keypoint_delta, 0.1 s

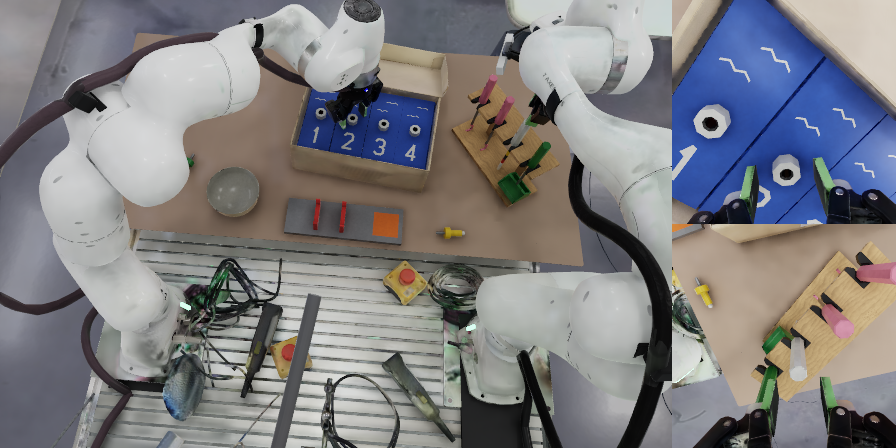R 420 894 607, -1 100 0, 28 0 96, 41. L 55 1045 692, -1 100 -1, 83 1 55, 50. Camera 1162, 1 93 37, 100 -1 0

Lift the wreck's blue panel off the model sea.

R500500500501500504499500496 L500507500498499498505499503
